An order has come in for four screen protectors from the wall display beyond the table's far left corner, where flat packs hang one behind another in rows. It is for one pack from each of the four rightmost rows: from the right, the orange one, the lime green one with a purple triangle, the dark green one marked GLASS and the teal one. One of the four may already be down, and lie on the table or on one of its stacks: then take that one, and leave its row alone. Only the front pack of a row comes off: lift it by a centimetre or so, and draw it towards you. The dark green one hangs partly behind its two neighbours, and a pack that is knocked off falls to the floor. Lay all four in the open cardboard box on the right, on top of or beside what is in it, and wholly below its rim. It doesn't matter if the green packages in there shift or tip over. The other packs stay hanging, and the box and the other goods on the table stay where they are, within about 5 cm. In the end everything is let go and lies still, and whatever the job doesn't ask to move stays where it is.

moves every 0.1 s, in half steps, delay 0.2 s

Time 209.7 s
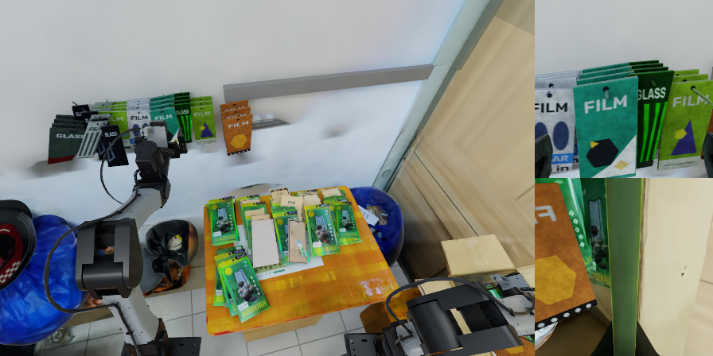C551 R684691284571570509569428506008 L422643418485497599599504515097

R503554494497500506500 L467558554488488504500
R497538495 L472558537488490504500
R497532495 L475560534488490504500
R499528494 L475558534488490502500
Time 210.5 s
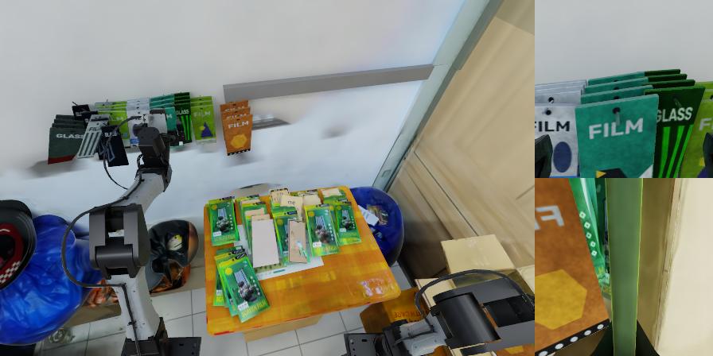C551 R688702285570571508570429506008 L418642428480497598598504520097

R496528493 L477566533488492502500
R494524494 L478566527486492503500
R492518493 L479564520488492502500
R490512494 L481564515488494502500
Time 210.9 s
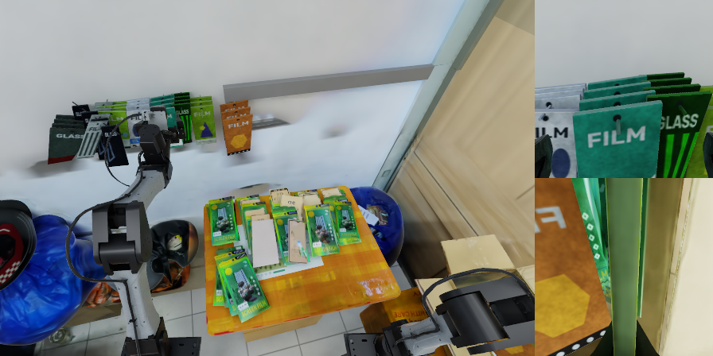C551 R689705285570571508570429506008 L418642431479497598598504521097

R492510493 L481564515488494502500
R492510493 L482564514488494502500
R490510494 L482562514488494502500
R492510493 L484556513488496504500
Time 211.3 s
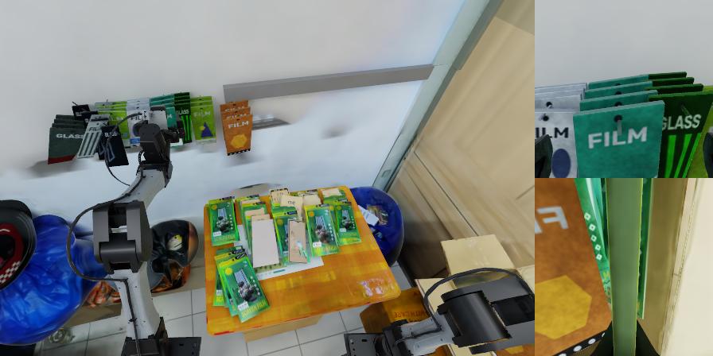C551 R689705285570571508571430506008 L417643431479497598598504521097

R495504496 L490536507492496502500
L495512503
hold
hold
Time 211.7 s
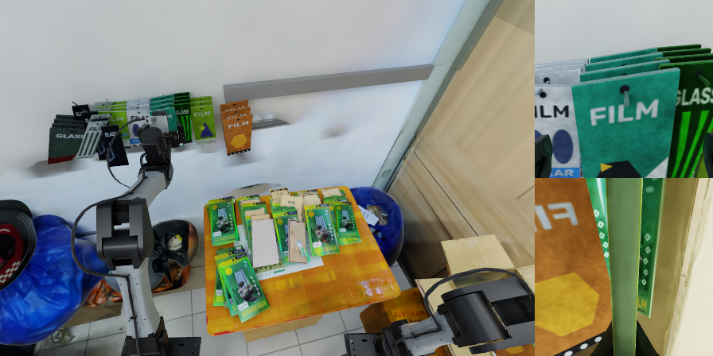C551 R688707284569572508572431507008 L415650433476502597597506524097

L503496501
L504496500
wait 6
R500506500 L500498504
R500512500 L498498510
R500514500 L498500513
